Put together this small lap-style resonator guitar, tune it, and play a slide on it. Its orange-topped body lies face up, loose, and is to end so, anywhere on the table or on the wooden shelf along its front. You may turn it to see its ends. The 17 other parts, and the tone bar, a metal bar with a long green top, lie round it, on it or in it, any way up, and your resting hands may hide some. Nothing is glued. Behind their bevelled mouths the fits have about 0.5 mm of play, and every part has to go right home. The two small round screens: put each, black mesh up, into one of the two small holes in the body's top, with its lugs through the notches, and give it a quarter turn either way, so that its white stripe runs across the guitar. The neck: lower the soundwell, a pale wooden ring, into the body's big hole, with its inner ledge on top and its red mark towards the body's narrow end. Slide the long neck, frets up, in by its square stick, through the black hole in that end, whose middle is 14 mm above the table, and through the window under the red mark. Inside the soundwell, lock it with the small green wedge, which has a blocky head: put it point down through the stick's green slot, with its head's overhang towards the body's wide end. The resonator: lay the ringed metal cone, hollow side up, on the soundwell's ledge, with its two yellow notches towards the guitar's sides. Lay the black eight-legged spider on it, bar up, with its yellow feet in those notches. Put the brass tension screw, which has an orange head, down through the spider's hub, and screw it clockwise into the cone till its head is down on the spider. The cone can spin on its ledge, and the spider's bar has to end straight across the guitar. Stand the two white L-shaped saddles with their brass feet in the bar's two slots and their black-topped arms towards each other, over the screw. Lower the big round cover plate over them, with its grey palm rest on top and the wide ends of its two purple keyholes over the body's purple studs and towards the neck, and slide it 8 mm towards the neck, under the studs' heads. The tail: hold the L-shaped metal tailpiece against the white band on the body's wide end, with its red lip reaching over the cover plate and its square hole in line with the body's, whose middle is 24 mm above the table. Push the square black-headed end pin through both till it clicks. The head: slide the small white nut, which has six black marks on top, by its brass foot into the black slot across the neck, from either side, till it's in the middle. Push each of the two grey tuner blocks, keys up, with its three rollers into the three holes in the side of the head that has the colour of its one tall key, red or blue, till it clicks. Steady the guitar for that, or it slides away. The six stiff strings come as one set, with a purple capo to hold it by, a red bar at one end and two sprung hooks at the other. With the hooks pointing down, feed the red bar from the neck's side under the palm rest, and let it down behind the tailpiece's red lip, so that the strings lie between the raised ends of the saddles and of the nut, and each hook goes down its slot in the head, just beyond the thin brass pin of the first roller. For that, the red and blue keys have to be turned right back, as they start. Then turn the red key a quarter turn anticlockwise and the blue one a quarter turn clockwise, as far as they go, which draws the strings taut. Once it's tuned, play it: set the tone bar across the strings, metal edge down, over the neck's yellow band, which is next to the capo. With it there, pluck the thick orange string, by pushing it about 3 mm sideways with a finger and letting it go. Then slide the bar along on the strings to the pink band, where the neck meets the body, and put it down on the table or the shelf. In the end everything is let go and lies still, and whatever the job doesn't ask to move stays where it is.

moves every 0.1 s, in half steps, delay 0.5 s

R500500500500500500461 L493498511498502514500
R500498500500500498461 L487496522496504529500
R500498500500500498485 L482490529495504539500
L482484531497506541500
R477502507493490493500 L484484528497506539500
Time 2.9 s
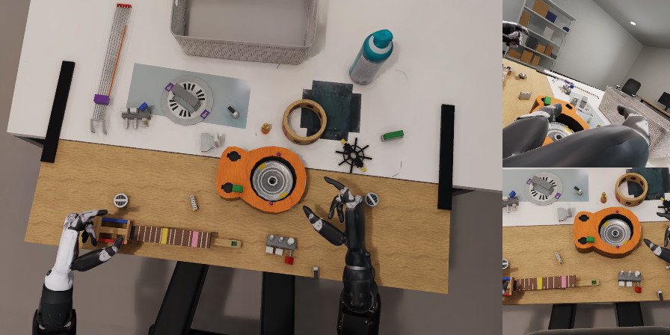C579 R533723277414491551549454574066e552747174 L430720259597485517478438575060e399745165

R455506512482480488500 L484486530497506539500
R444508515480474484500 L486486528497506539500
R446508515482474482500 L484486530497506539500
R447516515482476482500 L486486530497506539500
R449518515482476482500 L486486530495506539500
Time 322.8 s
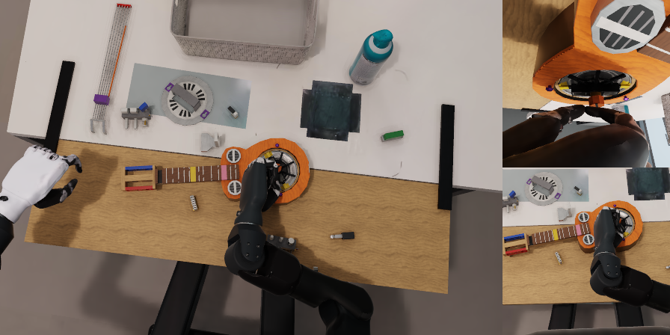C579 R515742293566568532460497591000e541728221 L414717285552585498545474585019e368716206

R491506495
R502502498
R502502498
R504502497
hold
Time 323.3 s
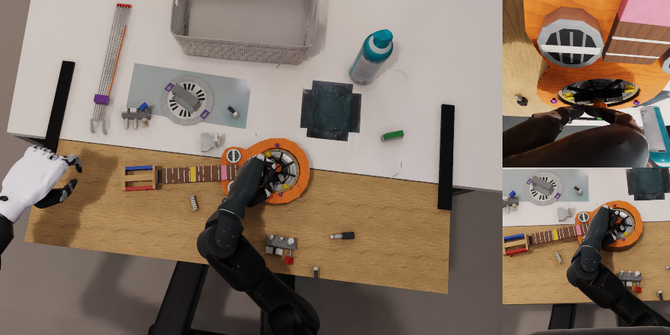C579 R512745291569570515481498598000e521733215 L414717285552585498545474585019e368716206

hold
hold
hold
R500500500500500500530
R500500500500500500530
R500500500500500500521
R500500500500500498506
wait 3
R509496521500456500500
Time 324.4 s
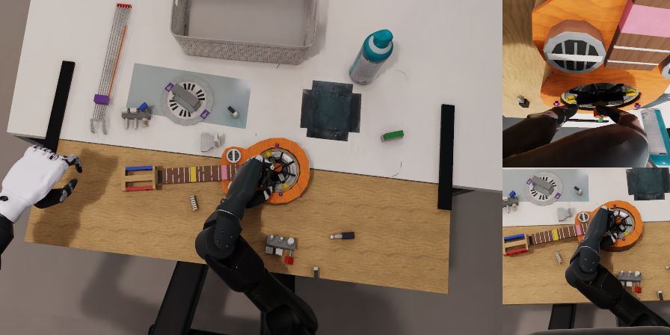C579 R512745291569571514482498598023e521733215 L414717285552585498545474585019e368716206

R515494540500410500500
R536490528504412497500
R547494508505432491500
R532498500505436493500e657450500
R526498501503436494500e654430506
R535492507505438491500
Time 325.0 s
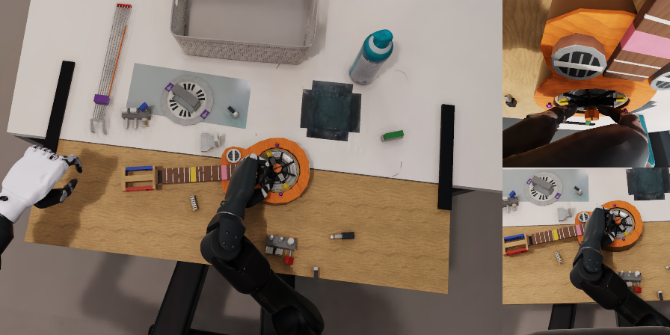C579 R509745294562573528460499592025e527733215 L414717285552585498545474585019e368716206

R530486510505436493500
R527492509505436493500e593406516
R528494511505436493500e574400527
R528490514505438491500
R526490517503438494500
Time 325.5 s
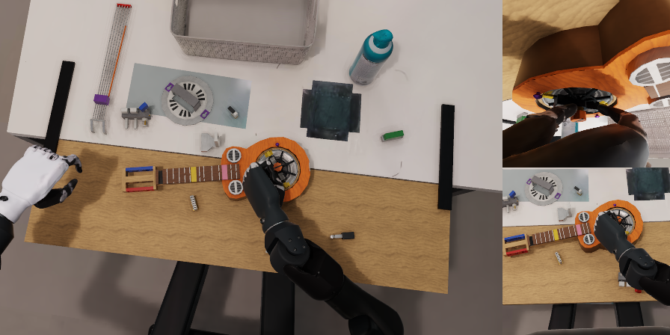C579 R510746295531572562412497548025e563727214 L414717285552585498545474585019e368716206

R522492517503438494500
R519494520503438494500e470430566
R513492522505438495500e440438579
R506490517510450487500
R498490516509476489500
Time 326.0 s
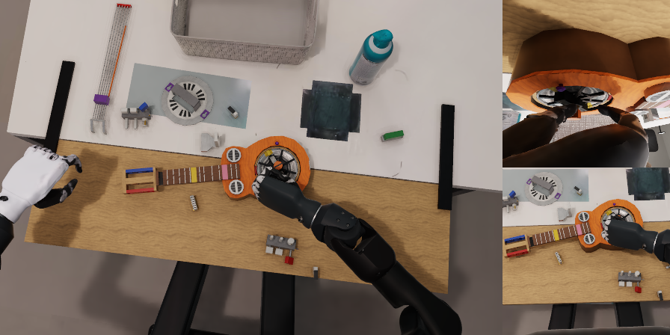C579 R511746293489571570401497488025e580708218 L414717285552585498545474585019e368716206

R486490504503488496500e469434540
R490494501502494498500e479452527
R492494501503492494500
R490494499
R490494499
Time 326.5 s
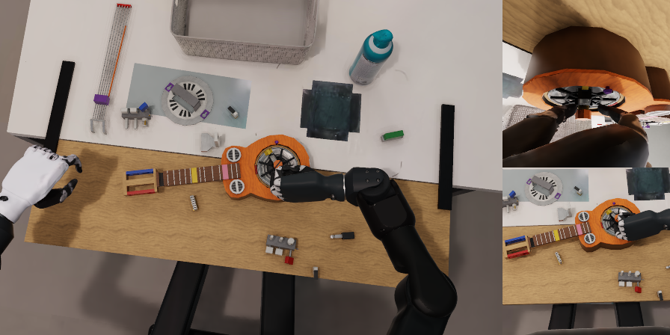C579 R516746295461570560417503444025e573695231 L414717285552585498545474585019e368716206

R492496499
R494498497
R494498499
R494498499
R496498499
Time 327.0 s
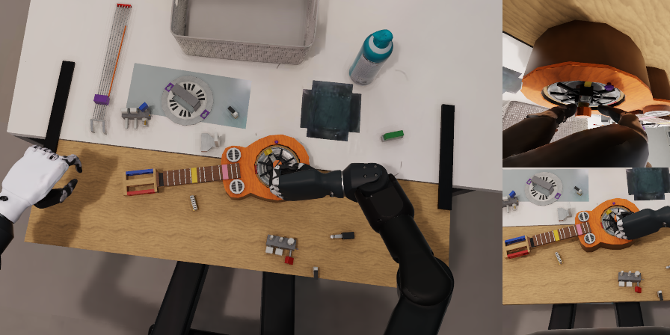C579 R515745295461570559419505441025e570687235 L414717285552585498545474585019e368716206

R496498499
hold
hold
hold
R498500498500500502472
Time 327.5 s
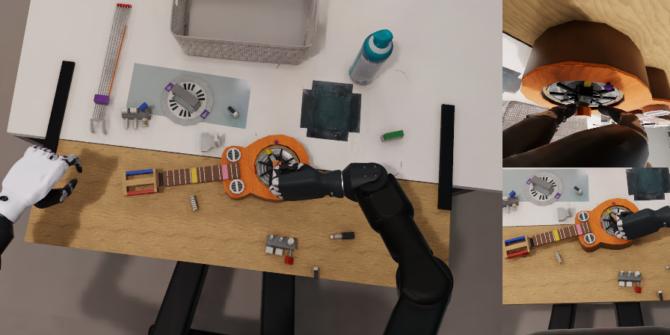C579 R515745295461571559419505441025e570687236 L414717285552585498545474585019e368716206

R498500498500500502472
R500502498500500500491
R502502500500500500492
R502502502500500500492
R504502503498510502492
R509504507497520506492
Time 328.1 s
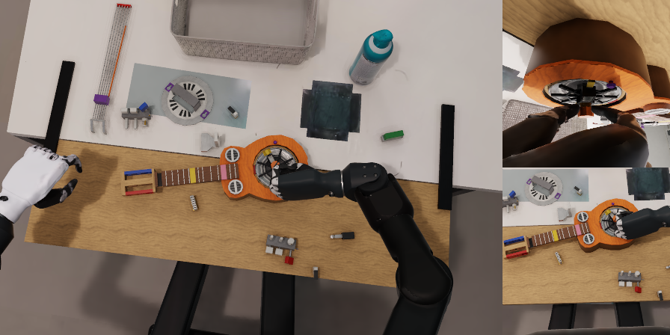C579 R514745295460570559420504441013e570687236 L414717285552585498545474585019e368716206

R509504505497532506492
R510502503498540502492
R512502498500542500492
R514500498500540500492
R514500498500540500492
R514500498500542500492
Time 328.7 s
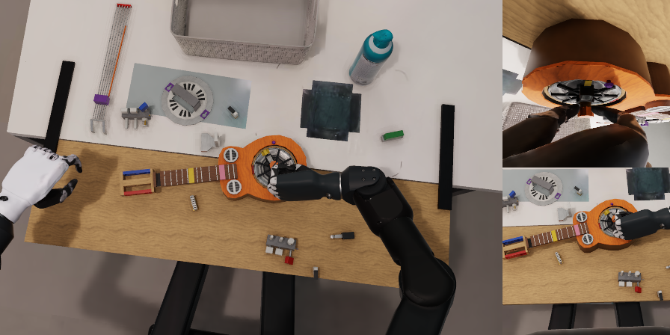C579 R514745295463569562415501447013e572687234 L414717285552585498545474585019e368716206

R512500498500542500492
R512500498498540500492
R512502500498540500492
R512504500500540500492e502536486
R512506498500542498492e496546486
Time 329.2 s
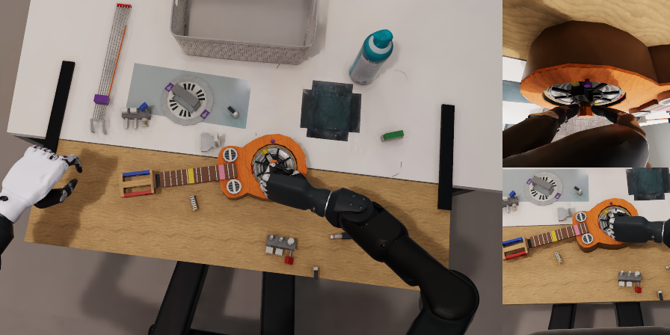C579 R513745296485569571402500479013e579687229 L414717285552585498545474585019e368716206

R512510496498542500492
R512512498498542500492
R512512498498540498492
R510512499498542498492e469554496
R512512498498542498492e465564493
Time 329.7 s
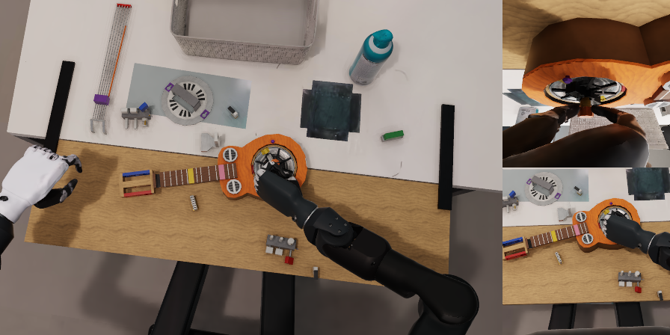C579 R513744296508569572401499513013e580692227 L414717285552585498545474585019e368716206

R512516496496542499492
R512516496496542499492
R512514498498544498492e445554499
R512514498498544498492e441558494
R512518496496544499492
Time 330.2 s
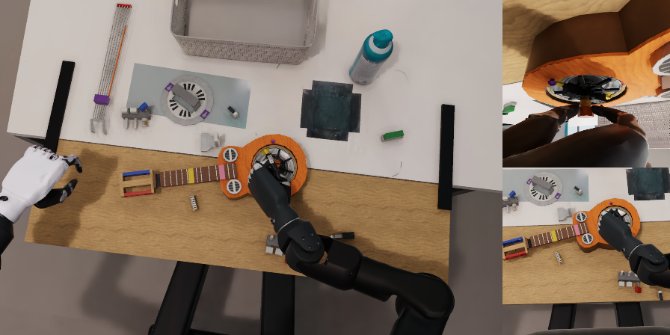C579 R512743296531569566411497545013e573701228 L414717285552585498545474585019e368716206

R512516496494544499492
R512514498496544499492e429544493
R512512498496544497492e426546488
R511518494494544499492
R511516494494544499492
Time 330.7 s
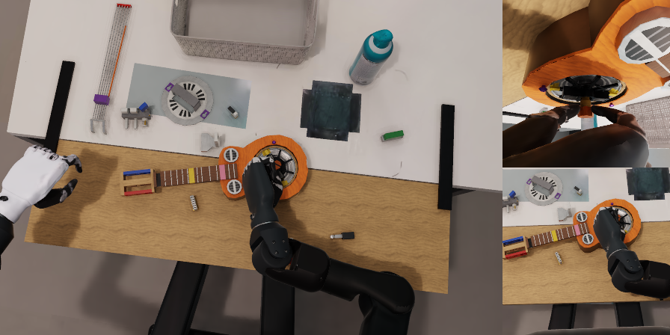C579 R512743296550570552430496572013e560713228 L414717285552585498545474585019e368716206

R511522491494530501492e427550463
R506526487492514501492
R511518491494506499492
R515516494494504497492
R515514494493504495492
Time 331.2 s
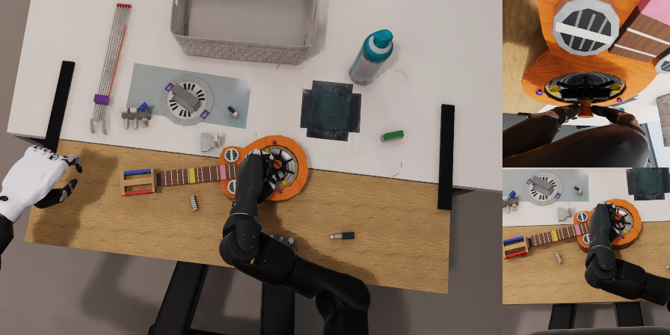C579 R512743297564569533458496590013e543723226 L414717285552585498545474585019e368716206

R515514494495504495492
R513512494496504497492
R509508495
R510504497
R508504497
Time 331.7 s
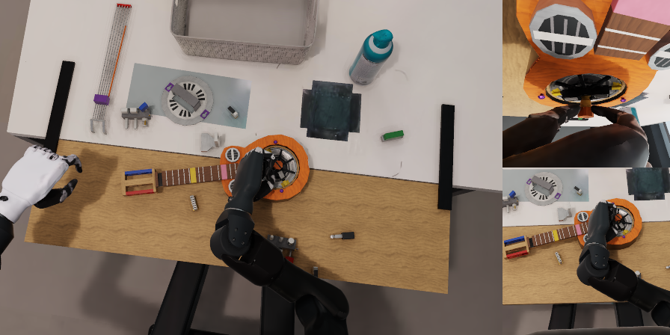C579 R512743297565570528465495594013e535728222 L414717285552585498545474585019e368716206

R508504499
R508504499
R508504499500502498523
R508504499500502498523
R508504499500502498514
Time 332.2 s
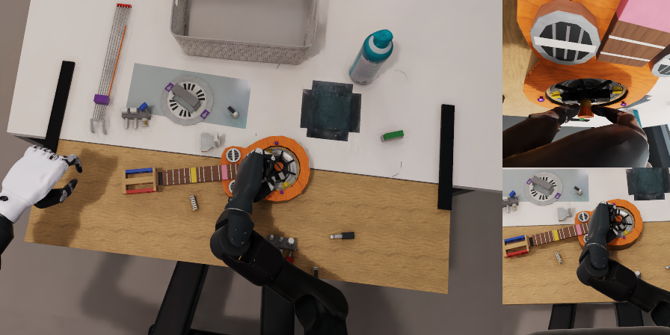C579 R513744296566570526466497594013e535728222 L414717285552585498545474585019e368716206

R499496504
R497494504
R497494504
R496496503
R495492507500468502500
R493490511500436502500
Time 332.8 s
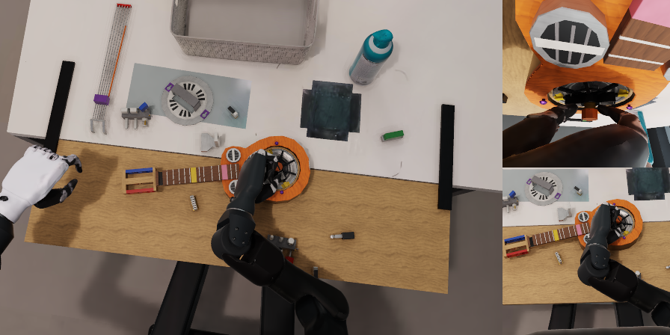C579 R514746295567570524468499595025e537728222 L414717285552585498545474585019e368716206

R513488506504428497500
R526494501503434496500
R526496501503436496500
R529496502503436494500
R531498504503438494500e611416502
R531498506501438494500e596404510
R532490512505438491500
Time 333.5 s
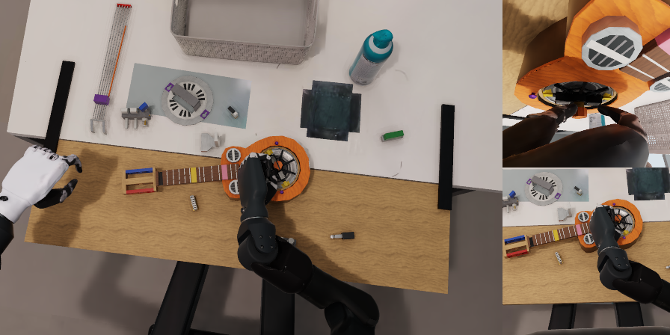C579 R510745297550571549432497573025e552726220 L414717285552585498545474585019e368716206

R528488514505438491500
R524492515503438494500
R522494517503438494500e501426542
R521494519503440496500e479434555
R517492522505440493500
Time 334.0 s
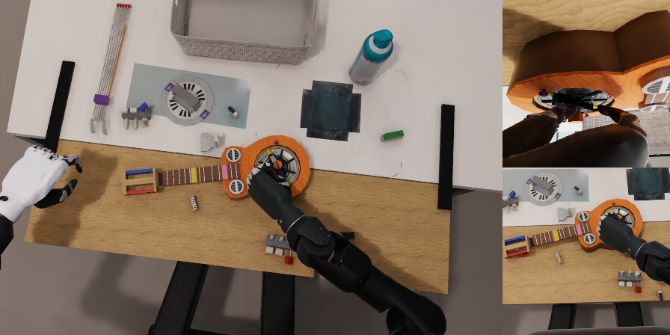C579 R510746295512571569402496520025e576712218 L414717285552585498545474585019e368716206

R511492525505438493500
R501492520503466496500
R490492517505488493500
R483490506
R488496500
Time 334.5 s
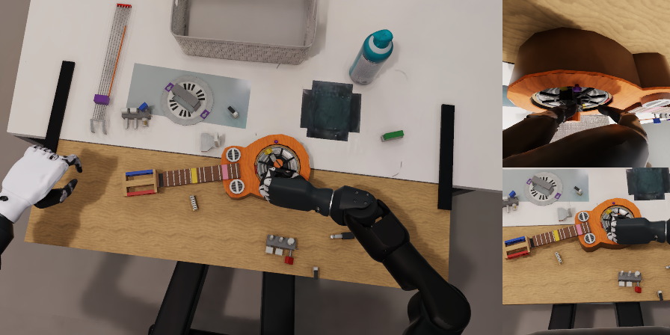C579 R513746293470570565408497462025e579698225 L414717285552585498545474585019e368716206

R492498497
R492498497
R494498497
R494498499
R496498499
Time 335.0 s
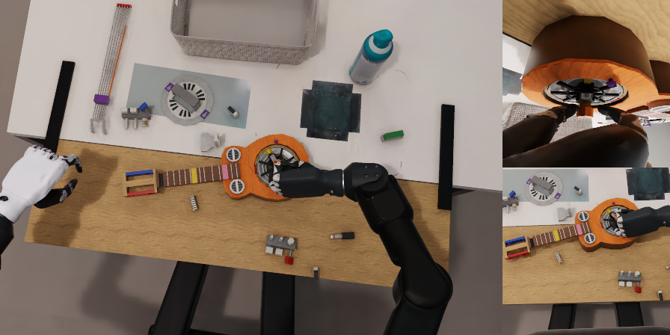C579 R515745297461570560417502445025e571692234 L414717285552585498545474585019e368716206

R496498499
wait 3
R498500500500500502473
R498500500500500502473
R498502498498500500487
R498502498498500500487
R498500498500500500487
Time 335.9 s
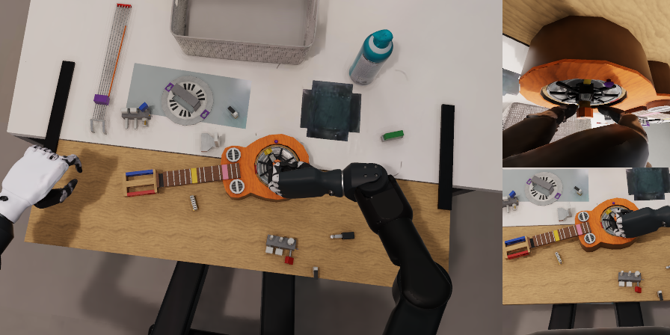C579 R515745296461570560417502444025e570692234 L414717285552585498545474585019e368716206

R502502500498502500490
R506502501
R506502501496518501490
R504502501498534500490
R505502495500538500490
R509502493500538500490
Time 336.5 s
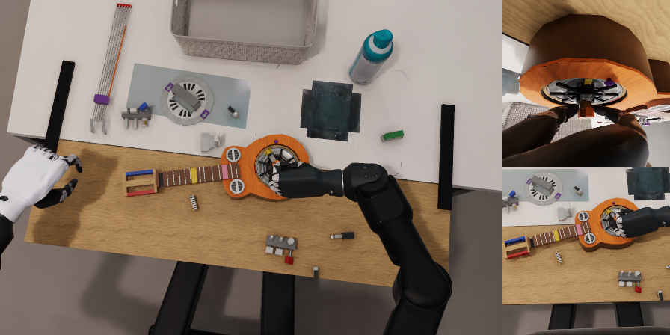C579 R515745297461569560417501445017e571691234 L414717285552585498545474585019e368716206

R509500493498540500490
R509502495498540500490
R509502495500538500490
R507502495500538502490
R505502495500540502490
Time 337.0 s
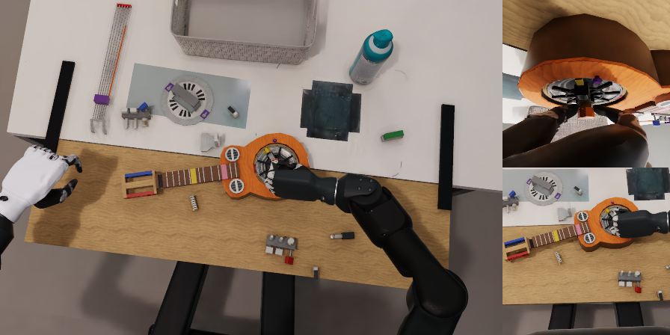C579 R514745297474570567407501463017e577691230 L414717285552585498545474585019e368716206

R505504495498540502490
R505504495498540500490
R505504495500540500490
R506506497500540500490
R504506497498538502490
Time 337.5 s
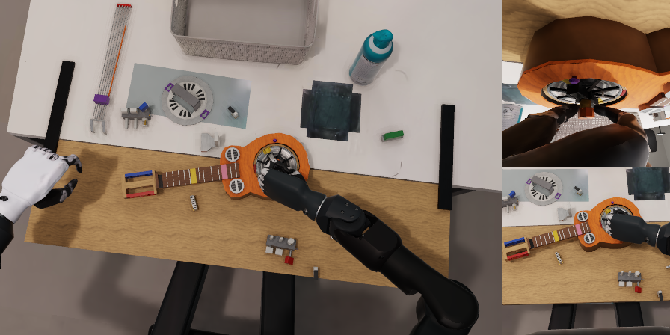C579 R514745297498569572400500497017e581694225 L414717285552585498545474585019e368716206

R504508497498540500490
R504506497500540500490
R504508497500540500490e458550501
R501508496498540500490e451554498
R503512496496542501490
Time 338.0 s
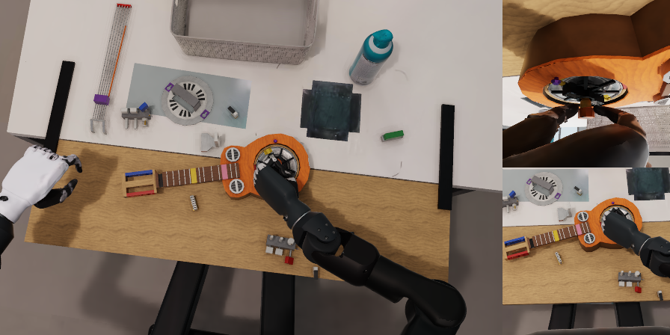C579 R514744297521570569405499531017e578700225 L414717285552585498545474585019e368716206

R501512496496540501490
R500510498498540500490
R502508498498542500490e431548497
R504508497498542500490e426552492
R503514496496542503490
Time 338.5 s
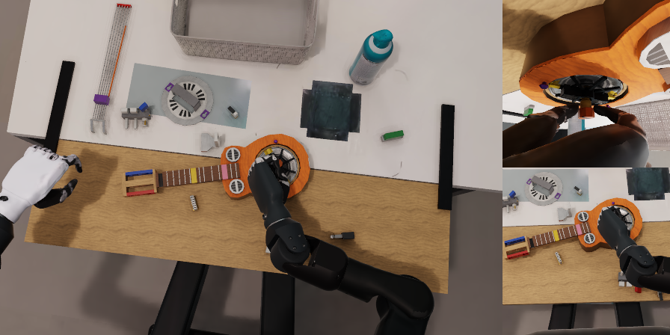C579 R514744297542569558420498560017e568709227 L414717285552585498545474585019e368716206

R499512496496542503490
R504510497498542500490
R504508497498526500490e432546473
R503522490492512503490
R505518491494504501490
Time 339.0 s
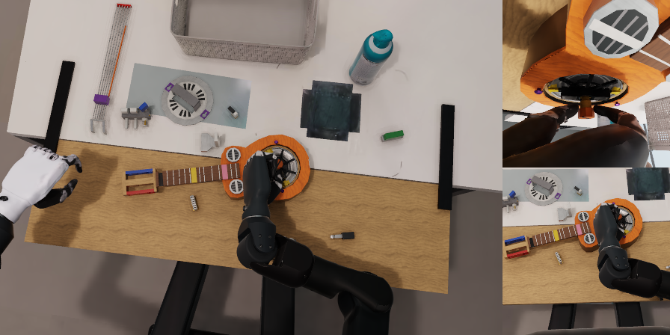C579 R514744297559569541444498583017e552718227 L414717285552585498545474585019e368716206

R507512495
R508508497
R508508497
R506506497
R506506497
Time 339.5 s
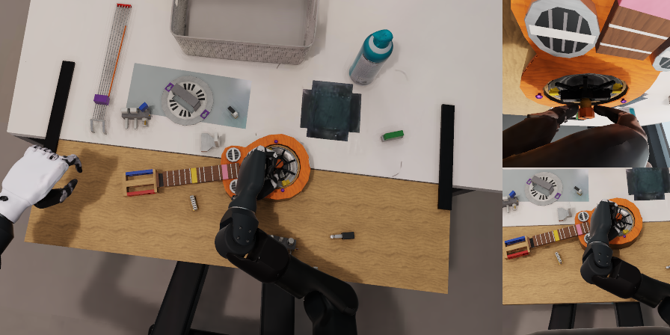C579 R514744298566570529463497593017e539725225 L414717285552585498545474585019e368716206

R506506497
R506506497
R506506497
R506506497498502500518
R506506497498502498518
R504506497498502498514
R502498502500500500505
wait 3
R499496504500470500500
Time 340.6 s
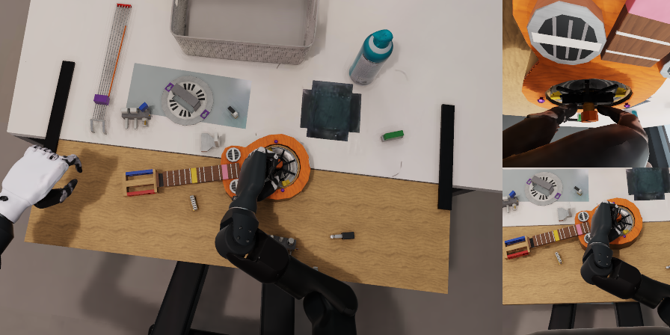C579 R514745297566570527464498593024e539726224 L414717285552585498545474585019e368716206

R497496508500440502500
R509496507502428500500
R523496503503434496500
R527496503505436495500e620458478
R527496503505436495500
R529492504503436494500
